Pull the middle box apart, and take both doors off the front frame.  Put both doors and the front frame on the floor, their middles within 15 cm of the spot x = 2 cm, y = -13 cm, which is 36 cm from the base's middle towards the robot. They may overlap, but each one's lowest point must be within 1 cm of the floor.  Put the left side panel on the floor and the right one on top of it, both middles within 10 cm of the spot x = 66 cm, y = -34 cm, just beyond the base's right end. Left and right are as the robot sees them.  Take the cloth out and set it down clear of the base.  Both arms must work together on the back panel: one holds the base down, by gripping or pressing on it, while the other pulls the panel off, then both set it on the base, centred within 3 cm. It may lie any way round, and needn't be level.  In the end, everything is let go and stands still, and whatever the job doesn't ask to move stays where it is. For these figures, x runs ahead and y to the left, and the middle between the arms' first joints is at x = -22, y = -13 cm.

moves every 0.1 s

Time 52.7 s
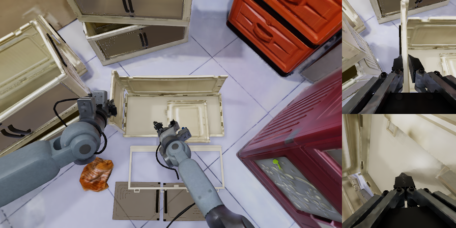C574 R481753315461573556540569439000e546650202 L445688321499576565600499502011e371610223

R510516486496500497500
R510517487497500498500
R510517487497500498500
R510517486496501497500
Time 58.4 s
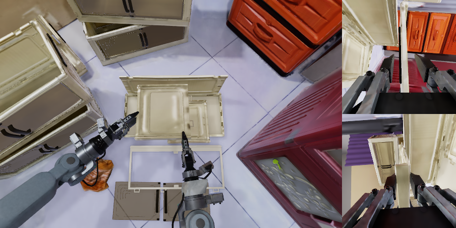C574 R515684288483512598500599488025e570647139 L471686305576507565499401512039e371627197

R521493500 L470497472501501502500
R528491512500503499490 L475497475501503511500
R527492524501505500490 L492494485502505517500
R527492540502508500490 L506486492504506520500
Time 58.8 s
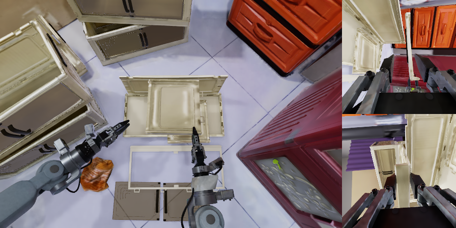C574 R526682293488512599500599487025e571647141 L462686298576520562518402510039e362617194

R528494550502510500490 L509487495505507522500
R527494554502510500490e475518536 L511485496505508522500e489480502
R528495554502510499490e476516539 L510485497505507522500e492483503
R529496554502510499490 L510483498505507522500
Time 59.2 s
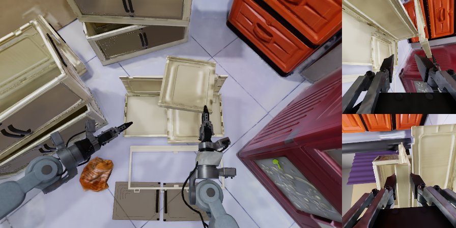C574 R537680313502510599498599490025e563653155 L465683296571542556551414501039e357609195

R528496554502510499490 L511484498505507522500
R528496554502511500490 L511484497505507522500
R528496554501511500490 L511486496505508522500
R529496552501509500490e490499551 L511486496505508522500
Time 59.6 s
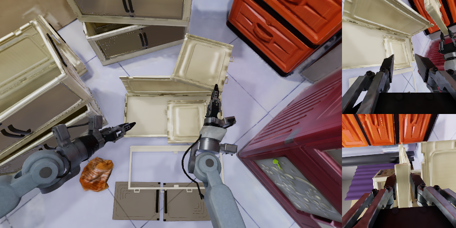C574 R548679334517509598497600492025e556655173 L467679295558561553576436490039e357606200

R531496550501509500490e493495552 L511486497505507523500
R537499543501507499490 L513485496505508522500
R540501537500504500490 L513485497505508522500
R551505528498502500490 L511487497505507522500e520518524
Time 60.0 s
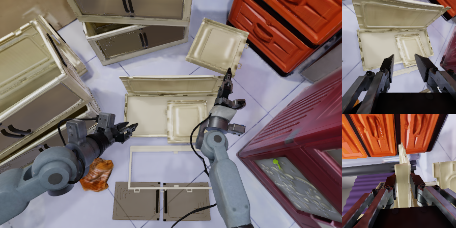C574 R563680349524509597496600492025e556653189 L470676294539576553592467479039e362609208

R555506524 L513486496505508522500e524518527
R547517518496501501490 L511487497504507520500
R536527513494501502490 L510488499504506518500
R520542507491501504490e506491519 L507493499503505512500
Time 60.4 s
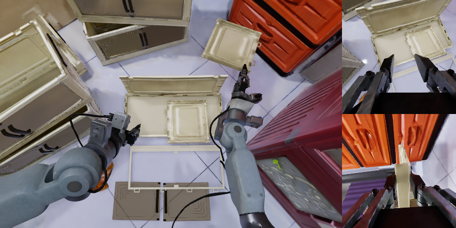C574 R579688356525516596493599486025e561649197 L473672293522581554595495470039e371615218

R512553503489501504490e502492519 L507495498502503507500e507490520
R505558502488499504490 L501497499501501503500e500484516
R503559502488499505490 L502497500
R504557501488500505490
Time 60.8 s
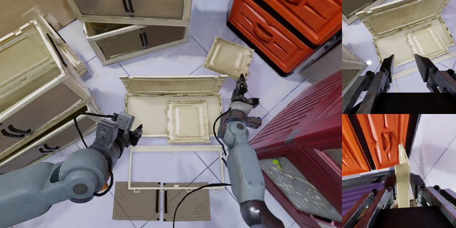C574 R582711356523532592486594470025e560646205 L474671293519581555595499468039e372611223

R503555501487500505490 Le499489507
R501547498486500505490 Le498486509
R500538496486501505490
R498529496488500505490
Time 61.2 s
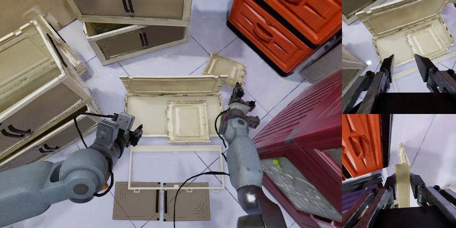C574 R583729355520550584479586453025e557641216 L474671293519581555595499468039e371608225

R496525497489500505490
R498522494491500503490 Le499490506
R498517494494500502490 Le499488507
R499510496497500501490
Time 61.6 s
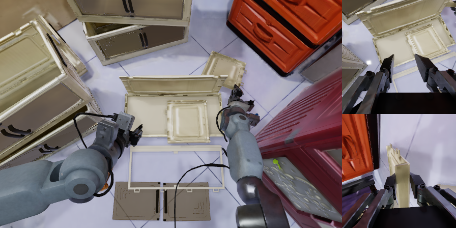C574 R582735354518558579476581446025e555636222 L474671293519581555595499468039e371606227

R498506497
R498504498
R498503498
R498503498
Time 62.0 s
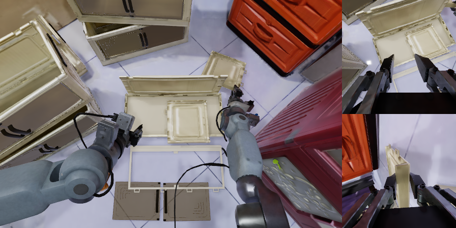C574 R582735354518559579476580445025e555636222 L474671293519581555595499468039e371605227

R498503498
R499503498
R499503498
R499503498
R499503498
R499503498
R498503498499500500507
R498504498
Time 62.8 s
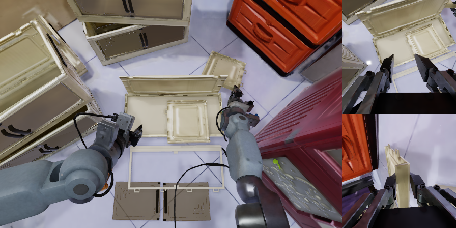C574 R582736353518559578476580445025e554636222 L474671293519581555595499468039e371605227

R498504498500500500517
R499501499500500500517
R499499501500500500529
R499498502501500500520
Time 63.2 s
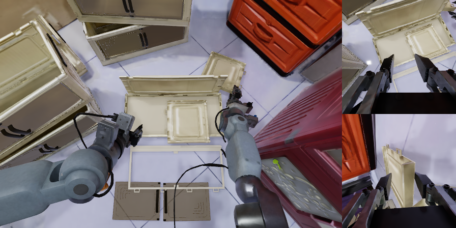C574 R581738352518560578476579444049e554636222 L474671293519581555595499468039e371605227

R500499501501500500517
R499498502501499500509
R497489493501499500505
R496482482
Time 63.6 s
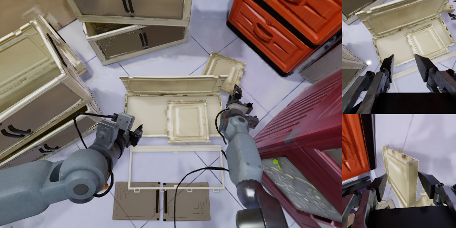C574 R581737350518561578476579444061e556640216 L474671293519581555595499468039e371605227

R482477474500500500493
R467476475499499500493
R454473477500498501485e512515459
R454475474500497500488e511511463
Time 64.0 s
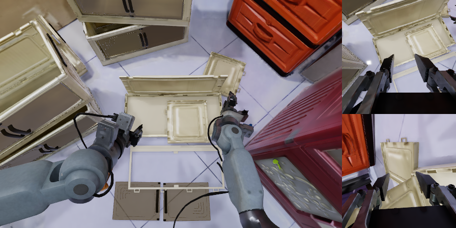C574 R570729338518563576475577442050e562649196 L474671293519581555595499468039e371605227

R451479470503494501492
R450480469507492502500
R458485464509492501500
R462487463509491501500
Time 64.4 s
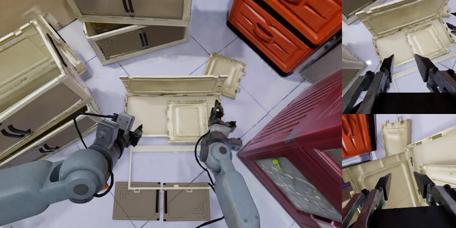C574 R552722326509556583479582447046e564653179 L474671293519581555595499468039e371605227

R471495458510490501500
R481501454511489500500
R494513447511488498500
R500517445511486497500
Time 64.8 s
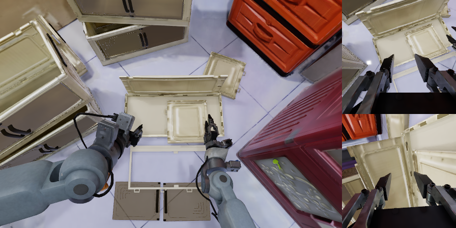C574 R545722309494540591487590459046e570652161 L474671293519581555595499468039e371605227

R505521443511486497500
R507523442512487497500
R506525443511487497504
R507528444510487497500
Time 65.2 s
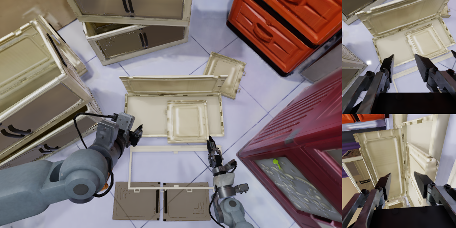C574 R546728287476523594497597476047e575649152 L474671293519581555595499468039e371605227

R506531464507491497500e492505506
R503536482503494498500e482511519
R501524500
R503517506
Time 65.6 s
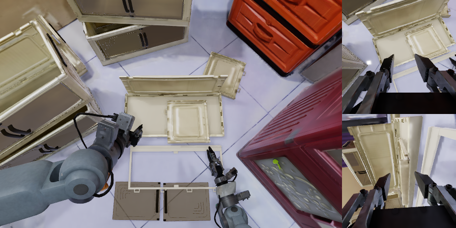C574 R547739281470519593500598480048e571651157 L474671293519581555595499468039e371605227

R501508505
R498503502
hold
R498499501
